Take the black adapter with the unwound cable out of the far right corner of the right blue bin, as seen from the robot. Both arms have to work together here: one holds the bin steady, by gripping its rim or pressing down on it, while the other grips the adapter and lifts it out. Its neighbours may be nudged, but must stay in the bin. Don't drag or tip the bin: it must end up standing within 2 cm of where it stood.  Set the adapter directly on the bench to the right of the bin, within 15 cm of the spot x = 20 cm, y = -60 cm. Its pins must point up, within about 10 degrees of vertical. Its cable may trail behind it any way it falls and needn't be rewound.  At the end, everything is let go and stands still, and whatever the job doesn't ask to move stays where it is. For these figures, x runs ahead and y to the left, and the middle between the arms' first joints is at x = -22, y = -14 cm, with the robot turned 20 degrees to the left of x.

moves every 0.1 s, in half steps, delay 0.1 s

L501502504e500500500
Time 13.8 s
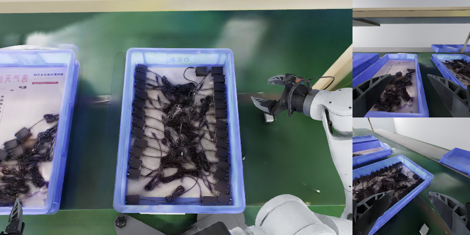C568 R569699352441558556567497574079e624692246 L386697267494525597600502505079e453719178

L504506517e500500502
L508512539499500496500e499502506
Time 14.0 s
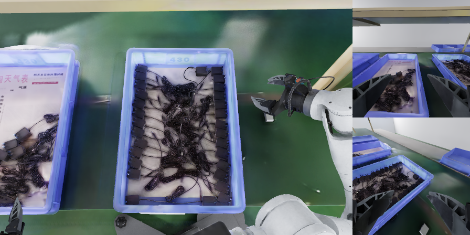C568 R569699352441558556567497574079e624692246 L386697268494525597600502506079e453719179

L518516558500500494500e498502510
L526520575500502494500e497504512
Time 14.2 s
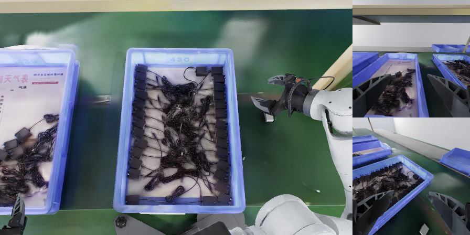C568 R569699352441558556567497574079e624692246 L387699272493526596600501507079e453719179

L538528586498502493500e496504515
L548534595496502493500e496506515
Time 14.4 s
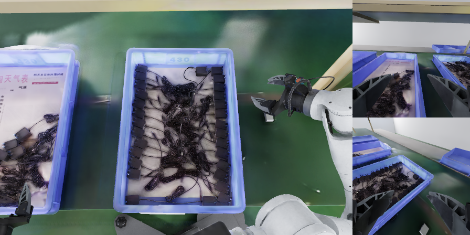C568 R569699352441558556567497574079e624692246 L389701280493527596600498507079e453720180

L563540599494502492500e497506518
L576544600492504492500e497506518
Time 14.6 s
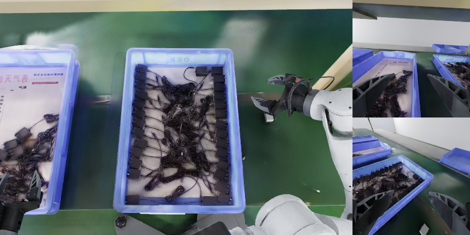C568 R569699352441558556567497574079e624692246 L393705289493529596600496508079e452720182

L589548597490504491500e497506520
L598550591489504495500e497504520
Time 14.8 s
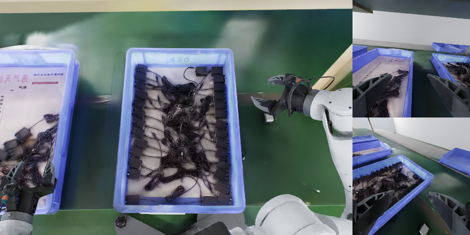C568 R569699352441558556567497574079e624692246 L400710299494532595599493508079e452721184

L611552582486506497500e497504518
L618552572486508498500e497504520
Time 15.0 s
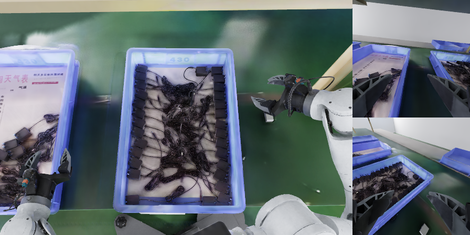C568 R569699352441558556567497574079e624692246 L410715308495536593599492508079e452721186

L619548559485508500500e497504518
L619548545485508500500e497504518
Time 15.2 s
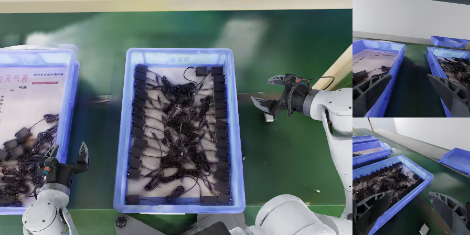C568 R569699352441558556567497574079e624692246 L421721315496541591599492507079e452722187

L615542534485508502500e500504516
L608538522486508505500e498504514
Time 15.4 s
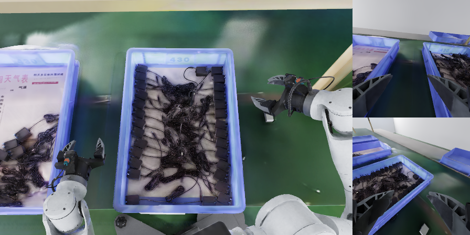C568 R569699352441558556567497574079e624692246 L432726319498547588600493506079e452722189

L598530513490508508500e499502512
L583528505490508506500e499502510
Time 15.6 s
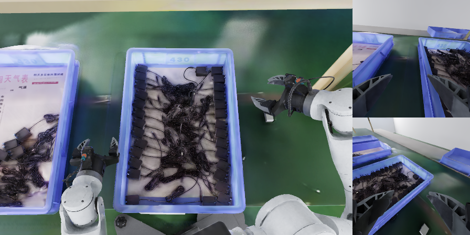C568 R569699352441558556567497574079e624692246 L442730321498550586600496505079e452722190

L570520501491506504500e499502510
L549514500495504505500e500502508
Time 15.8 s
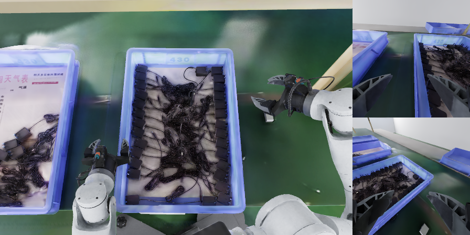C568 R569699352441558556567497574079e624692246 L449732321499554584600498503079e452722191

L531506500497504503500e499500504
L512502501e500500502
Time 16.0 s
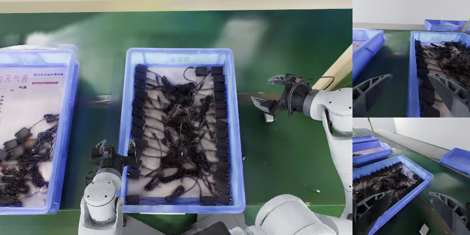C568 R569699352441558556567497574079e624692246 L454734321499555583600500501079e452722192

hold
hold
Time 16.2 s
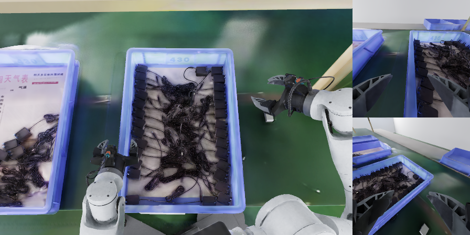C568 R569699352441558556567497574079e624692246 L454734321499555583600500501079e452722192

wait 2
R500502502e501498502
R495506505499496498500e508488510
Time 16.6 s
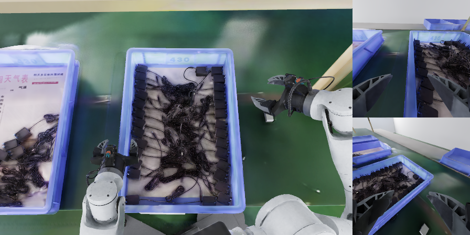C568 R569699352441558556567497574079e624691247 L454734321499555583600500501079e452723192

R491512512498492493500e515476522
R487518519497490489500e518464534
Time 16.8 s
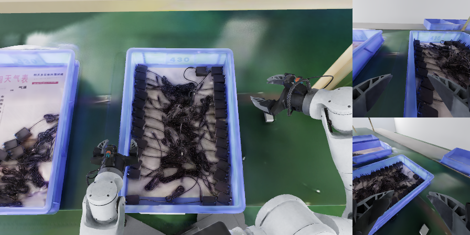C568 R568699352441559554566497575079e625690248 L454734321499555583600500501079e452723192

R482524522493486486500e522452545
R479532526491484485500e521440555
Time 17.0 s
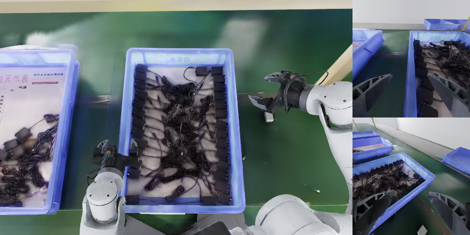C568 R567701355441562551563495578079e627686252 L454734321499555583600500501079e452723192

R477538531492482482500e519430563
R479548534491482477500e513424571
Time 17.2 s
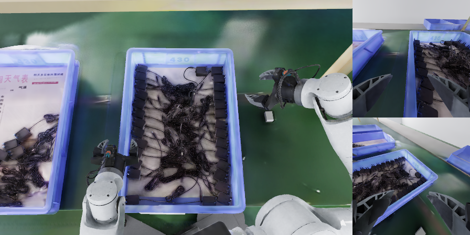C568 R564704357441567546557494582079e629680257 L454734321499555583600500501079e452723192

R479552534490482475500e502418579
R481556534490482475500e493414583
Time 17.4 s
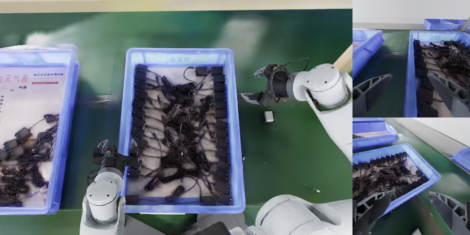C568 R562709361444572540551492585079e630672265 L454734321499555583600500501079e452723192

R484560537490482473500e480412588
R488562540491482469500e466414590
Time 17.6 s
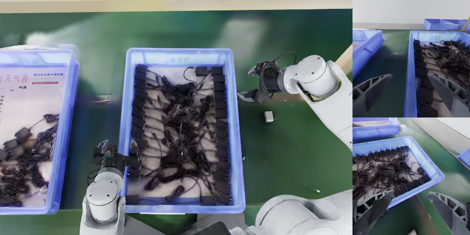C568 R560714365448578535545491589079e629663273 L454734321499555583600500501079e452723192

R489560543494484467500e452418591
R491558543496484468500e440424588
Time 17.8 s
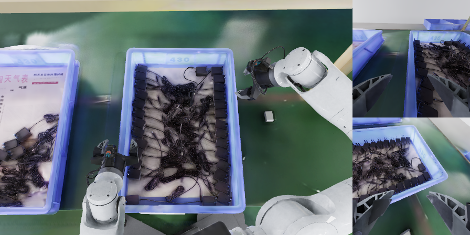C568 R558720369455584530538488592079e625654283 L454734321499555583600500501079e452723192

R496550548500484467500e430428581
R492536554504484468500e420436577
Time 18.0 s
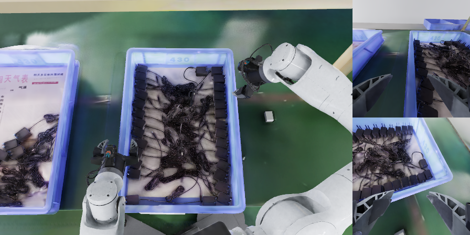C568 R557725374463589526531485594079e619647291 L454734321499555583600500501079e452723192

R489534553506484469500e414446569
R489528553507484471500e410454562
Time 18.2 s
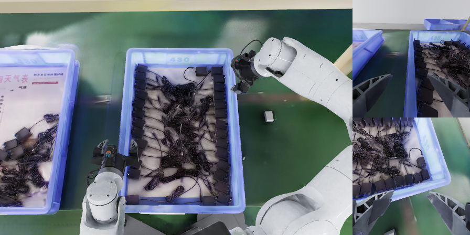C568 R556729379471592526524480595079e610641299 L454734321499555583600500501079e452723192

R483520551509484473500e410464551
R479512550510484476500e415472542
